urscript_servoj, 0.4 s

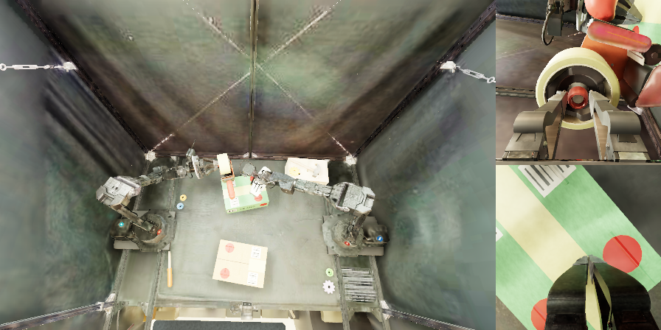R joints -27 15 11 1 34 -1, 228 -9 102, 21 44 -87, 89 -45 -1, 0. L joints 67 4 52 57 -68 -125, 284 159 202, 28 -96 -3, -11 0 -99, 23. Camera -175 8 1137, 44 0 -90, 2 -100 1
servoj([-0.4737, 0.2647, 0.1865, 0.0218, 0.5894, -0.0131]) # right
rq_move(255) # right
servoj([1.1726, 0.0665, 0.8997, 1.0030, -1.1932, -2.1843]) # left
rq_move(145) # left

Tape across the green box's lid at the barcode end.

servoj([-0.4693, 0.2688, 0.2101, 0.0143, 0.5581, -0.0024]) # right
servoj([1.2017, 0.1688, 0.8468, 1.0089, -1.3354, -2.1727]) # left
rq_move(255) # left
